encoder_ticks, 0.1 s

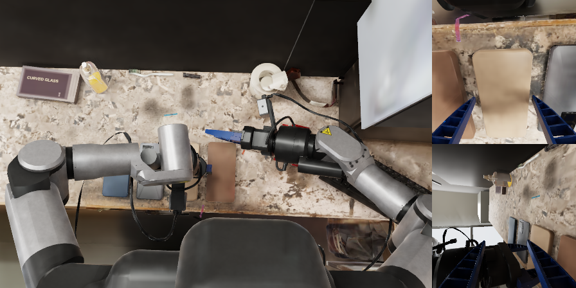R joints -35 -46 58 -83 31 -35 60, 354 19 142, 19 94 -30, 7 -31 -95, 64. L joints -57 42 -80 -104 -125 -73 11, 274 98 22, -1 0 -100, 1 100 0, 86. Camera 133 9 1164, 19 1 -98, 3 -100 0
1655,1520,2707,1109,2403,1646,2731,64,1394,2522,1133,864,626,1222,2177,86

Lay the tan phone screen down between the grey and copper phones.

1655,1520,2707,1109,2403,1646,2731,64,1356,2536,1107,844,649,1234,2152,89
